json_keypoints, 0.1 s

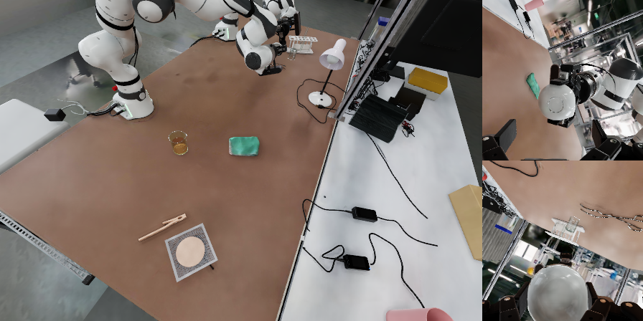R 544 17 251, 0 97 -25, -90 -10 -42, 68. L 527 92 263, 16 -98 -11, -33 -16 93, 89. Camera 825 -1092 760, -20 55 -81, 90 43 7
{"right": {"points": [543.6, -98.8, 280.6, 583.6, 22.0, 269.4, 504.6, 13.0, 232.7]}, "left": {"points": [508.6, 210.0, 276.2, 509.1, 83.7, 313.9, 545.5, 100.6, 212.5]}}

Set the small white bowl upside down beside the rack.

{"right": {"points": [543.6, -98.8, 280.5, 565.1, 19.9, 260.7, 523.0, 15.1, 241.1]}, "left": {"points": [512.0, 197.8, 275.0, 512.6, 71.5, 312.7, 548.9, 88.5, 211.3]}}
